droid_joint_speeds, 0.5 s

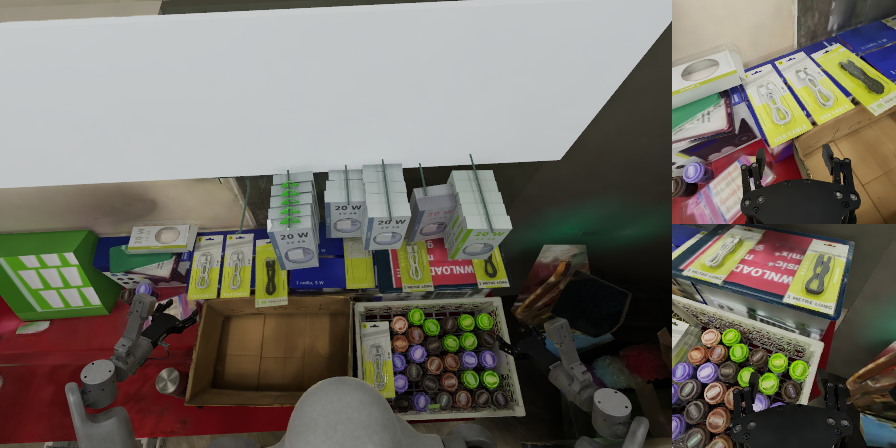R joints -50 29 77 -127 29 45 70, 263 -435 269, 76 30 -58, 38 -92 2, 71. L joints 30 48 -57 -118 -29 54 -58, 367 428 283, 76 -31 -57, -39 -92 -3, 71. Camera 71 11 1237, 49 -1 -87, -5 -100 -2

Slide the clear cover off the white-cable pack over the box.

[0.00, 0.00, 0.00, 0.00, 0.00, 0.00, 0.00, 0.00, 0.30, 0.40, -0.05, 0.02, -0.60, -0.21, 0.67, 0.00]
